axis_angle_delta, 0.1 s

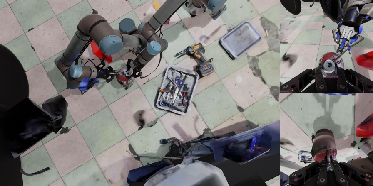R 276 -524 182, 21 69 -69, -95 30 1, 10. L 320 -439 201, 10 -62 -78, -99 -16 0, 43. Camera 580 -477 1444, -8 4 -100, 42 91 0

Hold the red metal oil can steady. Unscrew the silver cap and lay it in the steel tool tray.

right gripper: 0.0
left position: 0.0 0.1 1.3; rotation: -0.44 -0.24 -0.86 0.2; gripper: 0.3
